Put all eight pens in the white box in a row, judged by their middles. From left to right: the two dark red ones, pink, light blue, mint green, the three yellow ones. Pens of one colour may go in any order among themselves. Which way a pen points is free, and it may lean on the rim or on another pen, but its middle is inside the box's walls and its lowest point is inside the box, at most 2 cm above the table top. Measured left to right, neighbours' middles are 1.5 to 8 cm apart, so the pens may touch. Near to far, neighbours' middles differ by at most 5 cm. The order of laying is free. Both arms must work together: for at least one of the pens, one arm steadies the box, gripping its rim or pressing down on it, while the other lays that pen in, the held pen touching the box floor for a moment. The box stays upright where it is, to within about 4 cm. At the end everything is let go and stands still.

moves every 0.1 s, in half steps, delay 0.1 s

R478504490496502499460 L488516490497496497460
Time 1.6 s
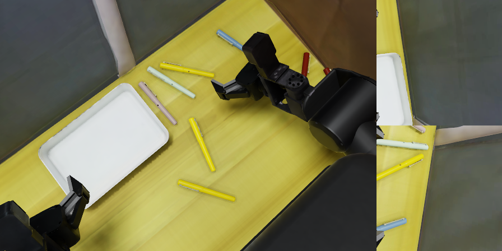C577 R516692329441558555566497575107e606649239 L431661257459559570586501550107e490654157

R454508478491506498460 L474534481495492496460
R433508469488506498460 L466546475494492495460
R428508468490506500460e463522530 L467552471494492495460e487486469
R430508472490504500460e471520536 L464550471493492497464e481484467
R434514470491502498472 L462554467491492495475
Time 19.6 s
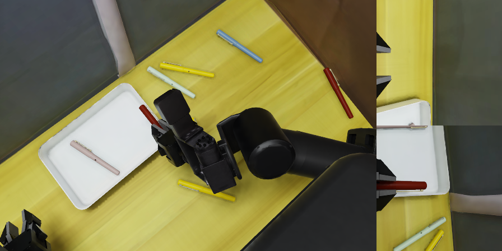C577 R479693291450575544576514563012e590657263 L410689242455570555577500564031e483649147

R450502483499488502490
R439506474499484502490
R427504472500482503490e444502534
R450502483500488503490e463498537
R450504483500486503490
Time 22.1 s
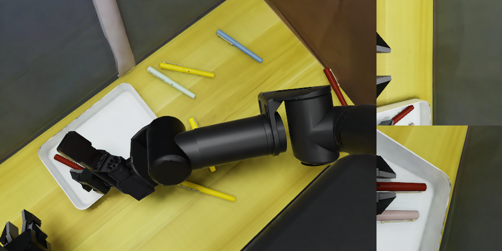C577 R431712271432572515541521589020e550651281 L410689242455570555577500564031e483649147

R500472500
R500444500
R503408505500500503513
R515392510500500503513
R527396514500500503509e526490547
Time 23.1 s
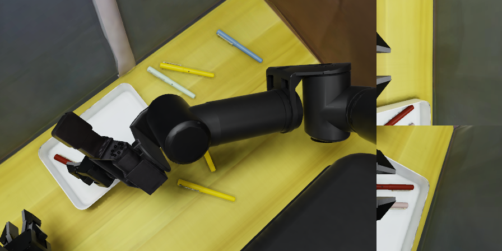C577 R439686273432572515541521589031e556649291 L410689242455570555577500564031e483649147

hold
R500454500
R500410500
R493424502
R493470502
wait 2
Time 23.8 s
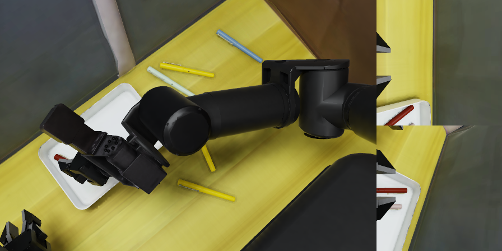C577 R439674273432572515541521589031e554648291 L410689242455570555577500564031e483649147

R500500500499500502500e503502497
R502500501495504503500e509508492
R503502503491508505500e518514481
R507502508485510509500e528522469
R511504512480514512500e538528459
R519510521477520512500e547530448
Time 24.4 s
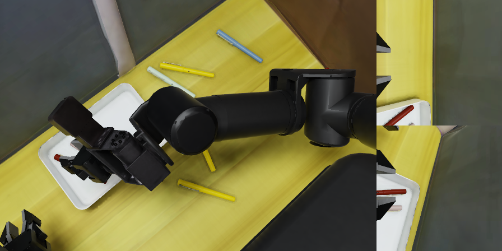C577 R439675274429569513544529585031e558651287 L410689242455570555577500564031e483649147

R529518531477524512500e556530437
R540524545477528512500e565528429
R557534556477532512500e571524421
R577546570480536509500e580518413
R601560576483540505500e585508407
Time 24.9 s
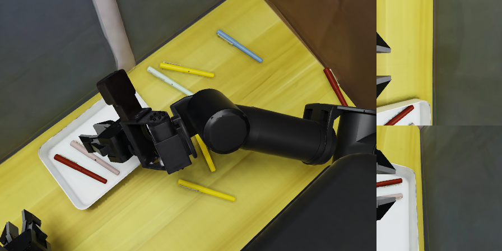C577 R449680286425563518557549566031e574657271 L410689242455570555577500564031e483649147

R626568583489542501500e591498404
R652578582494540498500e594486399
R678580579499540492500e597472399
R701580569504538485500e596458400
R720570559509532479500e593446403
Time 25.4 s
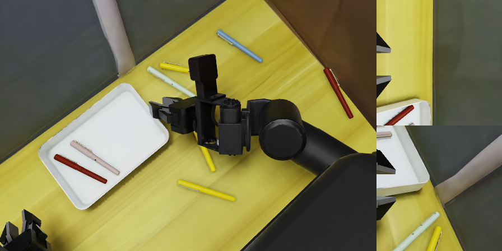C577 R484697307435565540576551541031e596654248 L410689242455570555577500564031e483649147

R733560546511528473500e590434408
R737542534514522470500e582424414
R734526522515516469500e576414422
R726508513516510464500e569410430
R708492503515504463500e561408441
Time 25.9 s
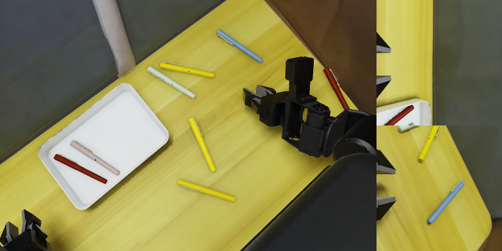C577 R540707317460570559592527530031e616637227 L410689242455570555577500564031e483649147

R686476499513498464500e551408449
R666468495512496466500e542410457
R642464493509494469500e535418466
R613464491507492472500e526428474
R587466493505492478500e518440481
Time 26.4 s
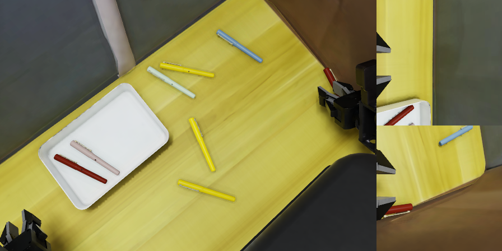C577 R581701317479572566594496534031e627617216 L410689242455570555577500564031e483649147

R561474495503494484500e513456487
R535484498503496490500e508474493
R514492498e503488497
R503498500
hold
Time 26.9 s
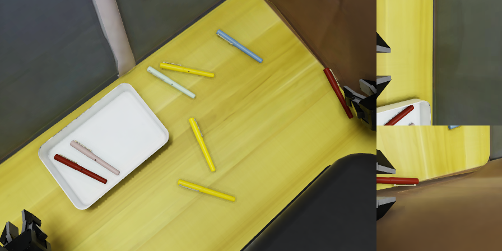C577 R592697316483573567592486538031e630609214 L410689242455570555577500564031e483649147

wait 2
R500518503
R499536504
R493558505e522522543
R491570508e526526557
R493562502
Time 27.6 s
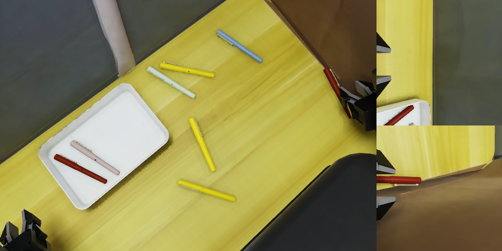C577 R592704318484572568592485537031e631612218 L410689242455570555577500564031e483649147

R494546498
R496526499e513506528
R497518500e520496532
R498510499498496499469
R499506494497498500469
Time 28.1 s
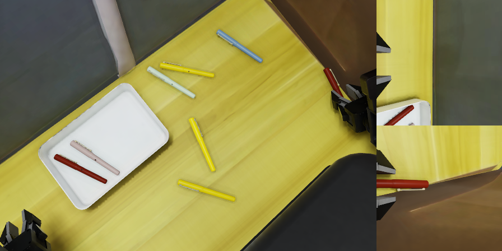C577 R591712318483572567591486538026e634615226 L410689242455570555577500564031e483649147

R500502497499500502480
R500502497500500500489
R500502497500500500489
R500502497500500500489
R497474497
R495446496
R471414495
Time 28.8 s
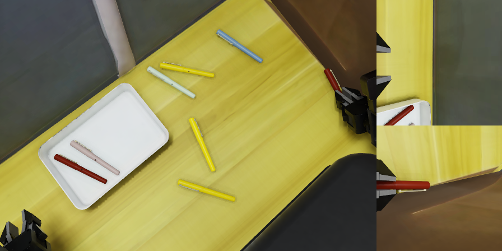C577 R590710317483573567591486538012e635613226 L410689242455570555577500564031e483649147

R452402490e523446500
R462436493e518464507
R486478499
hold
hold
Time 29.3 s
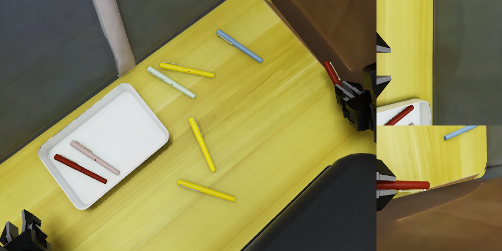C577 R584696316483572567591486538012e638606226 L410689242455570555577500564031e483649147

hold
R493502499499500502490e499506502
R468512495495502503490e492526504
R433524487492506507490e481554508
R394530481490504510490e470580512
R359530474487500513490e457598519
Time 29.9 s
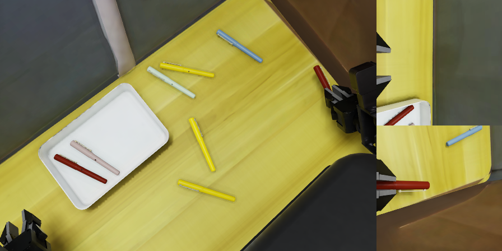C577 R577700313484575564592489536012e636613227 L410689242455570555577500564031e483649147

R328518472486496514490e443610529
R304500466487488516490e429614540
R293476464492480514490e419610550
R295454461497474510490e412602558
R307434462505468509490e409590565
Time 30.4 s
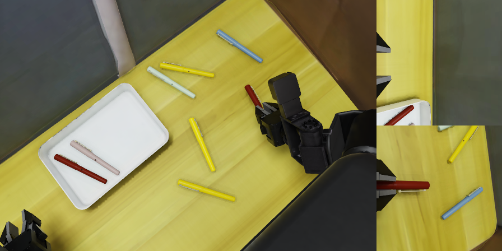C577 R535703304474581553589500545012e621637236 L410689242455570555577500564031e483649147

R328424464509464508490e410572567
R357422467515466504490e416558563
R386424475517472504490e428542555
R416440476515476504490e443528542
R449460487510484503490e464516525
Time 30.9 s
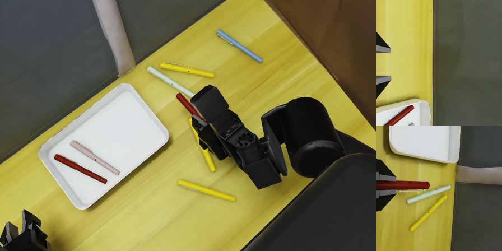C577 R501687295458575551574496567012e602653250 L410689242455570555577500564031e483649147

R478480495504494501490e484506510
R493492499
R496496499
R496498499
hold
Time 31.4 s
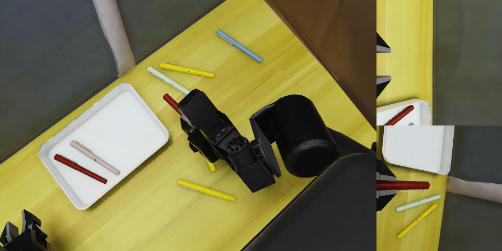C577 R496683294456573551571494570012e598655253 L410689242455570555577500564031e483649147

hold
hold
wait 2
R472502490499496502490
R444506480499492502490
R434506477499490502490
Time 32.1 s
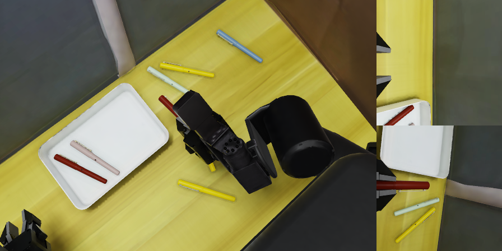C577 R492683293454573550570495572012e595655254 L410689242455570555577500564031e483649147

R434510477499488502490e454512538
R434514477499490502490e456508545
R431518480500490500490
R456512485500492500490
R456510485499494502490
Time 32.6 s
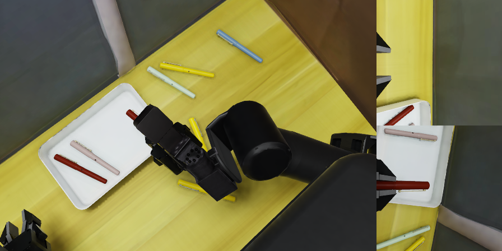C577 R476686287449574545563496577012e583658260 L410689242455570555577500564031e483649147

R445520482499494502490e463500537
R432522476499492502490e452500544
R459516490503492500490
R456516488500494500490
R445524482500494500490
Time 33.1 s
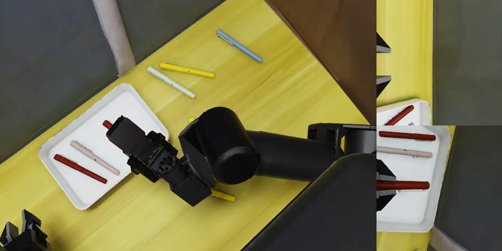C577 R464690283446573541559498581012e574658266 L410689242455570555577500564031e483649147

R434526477499492502490e448492533
R460518486500494500490e469492542
R462522493503494500490
R450534485500492500490
R439540479497492500490
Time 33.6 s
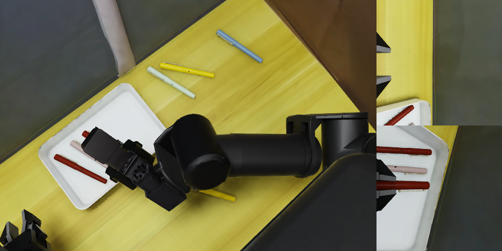C577 R451696278443573538554499584012e565657271 L410689242455570555577500564031e483649147

R463524488e466488526
R469532491500496500490e471488530
R462548493503492500490
R465548490501494498490
R478538492
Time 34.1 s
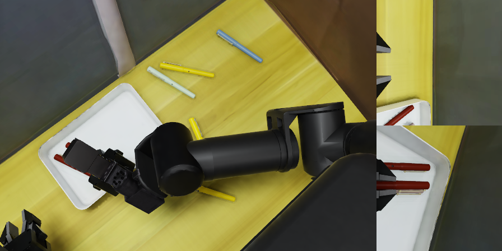C577 R441706274441573533550500587012e555654275 L410689242455570555577500564031e483649147

R487536497e482490513
R496528499e486490520
R499518504
R502510504503500500514
R502506501500500500508
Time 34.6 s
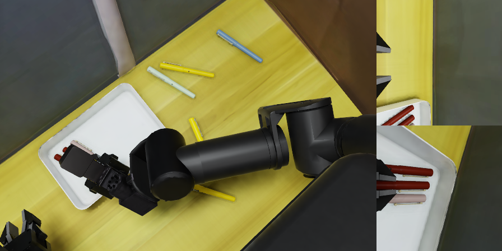C577 R438712273441573533549500587012e551653276 L410689242455570555577500564031e483649147

R502502501500500500506
R503502503
hold
R502502504
R500474503
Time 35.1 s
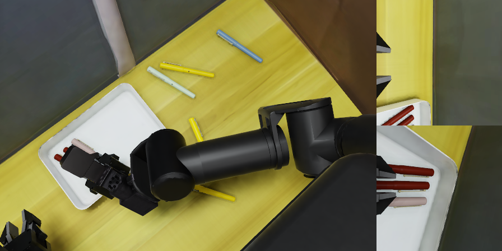C577 R438712273440573533549500587019e551653276 L410689242455570555577500564031e483649147

R502446501
R504410508499500502513e504490539
R510394516499500502513e507488549
R520396529503498503509
R529408531
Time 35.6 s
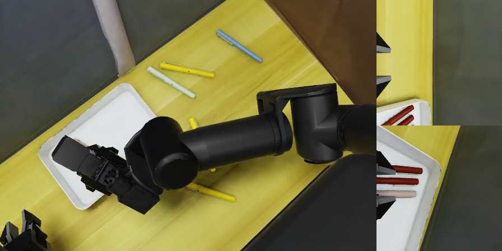C577 R441695275441574533549500587030e552651282 L410689242455570555577500564031e483649147

R518448525
R502480510
R500498500
hold
R500498503e503502500
R498498509496500505500e508504496
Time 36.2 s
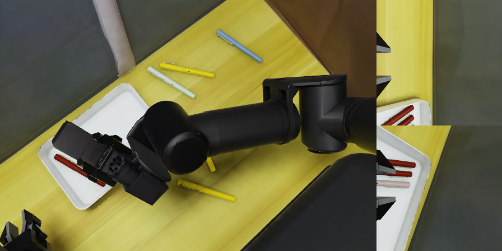C577 R443686279441573533549500587031e555651286 L410689242455570555577500564031e483649147

R495498522495502509500e516508493
R500500536494506511500e524510489
R501500547492506514500e530512485
R506504559492508514500e538514482
R518508573492508514500e543514478
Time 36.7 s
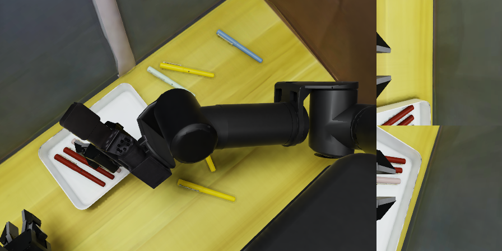C577 R442686286435569531550509586031e560653283 L410689242455570555577500564031e483649147

R529512585492508514500e550514476
R545518600496510512500e557514474
R561526606498510509500e559512471
R580532608499510507500e564510469
R599538613502510504500e568506467
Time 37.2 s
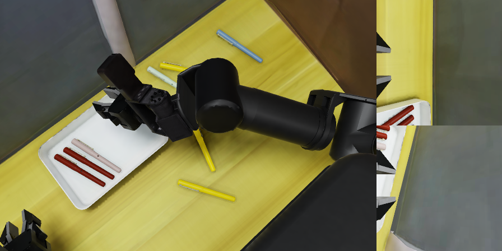C577 R451689309429562532553518583031e573656277 L410689242455570555577500564031e483649147

R617542610503510500500e569504466
R632544604504508495500e569500466
R644544595505506491500e568496467
R653542585506506487500e566492469
R656538574504504485500e564488469
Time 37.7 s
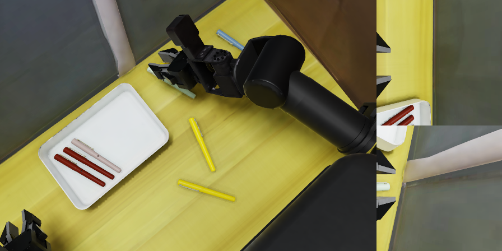C577 R482699334432562538557514581031e589656269 L410689242455570555577500564031e483649147

R655534563504504485500e559486471
R649526554504504483500e555486473
R638520539501502483500e547484476
R620512530501502486500e540486479
R600510522502502488500e534486484
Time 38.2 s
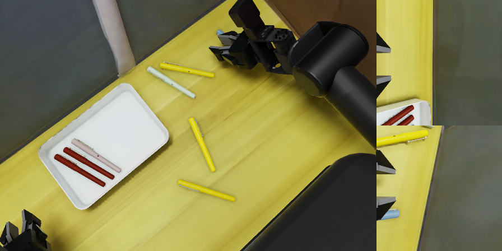C577 R517706347441570540559504581031e602653263 L410689242455570555577500564031e483649147

R574506516500502490500e524490489
R545500511501500493500e512494494
R517498504e505498497
R504500501
hold
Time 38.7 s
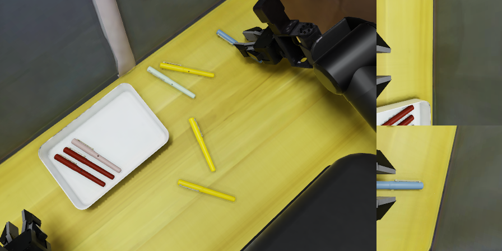C577 R530707350445573540559500580031e606651261 L410689242455570555577500564031e483649147

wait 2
R496520505
R488540508
R491538505
R493522499
R498510499500500500469
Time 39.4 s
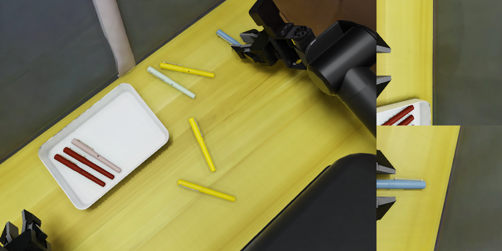C577 R529712351445573541559500580031e605652262 L410689242455570555577500564031e483649147

R498504499500500500469e508496506
R498502499500500500480e508496506
R501502498500498500489
R500502497500500500489
R501502498500500500489
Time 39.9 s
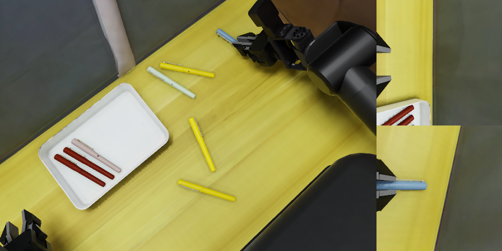C577 R528713351445573541559500581012e606652263 L410689242455570555577500564031e483649147

R497474497
R494446495
R474412484
R460400473
R467434481
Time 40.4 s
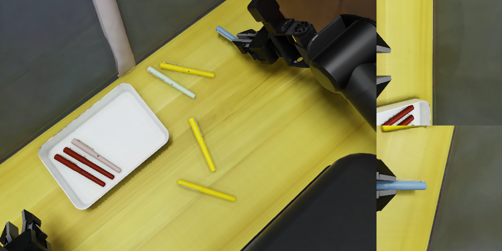C577 R526702348446574540560499580012e606651262 L410689242455570555577500564031e483649147

R482472493
R497498497
hold
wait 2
R477490481499500502490
R453482462496500502490
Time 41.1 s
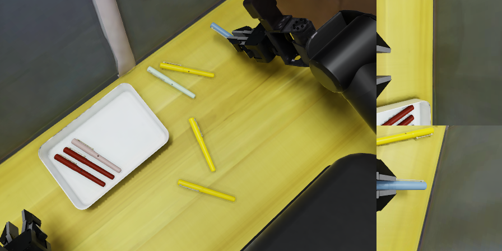C577 R523697346446573541560499580012e604652262 L410689242455570555577500564031e483649147

R445480460
R443486462
R444494458500498503490e478508495
R439496451497498503490e478508495
R464496471
